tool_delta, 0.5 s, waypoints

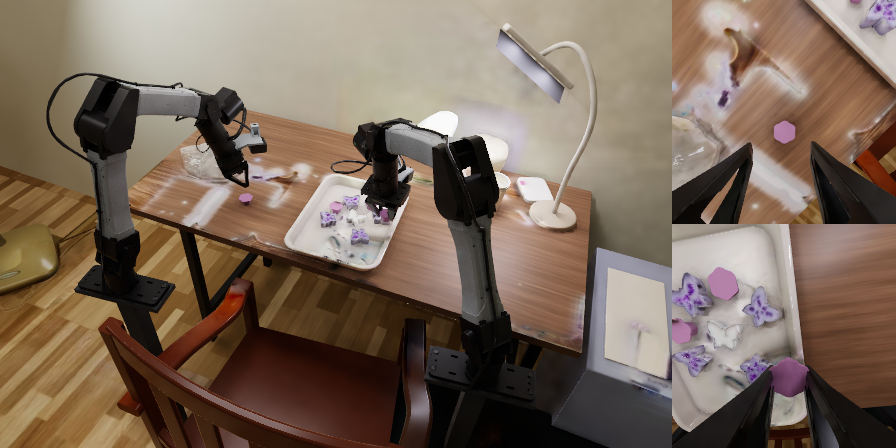R 135 786 934, 11 98 14, 87 -2 -48, 32. L -236 782 1077, 33 94 12, 36 -1 -93, 62. Camera 872, 1 66 75, 100 -2 0

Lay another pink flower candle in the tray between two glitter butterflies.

R504469510499502515490 L497505511497503504501
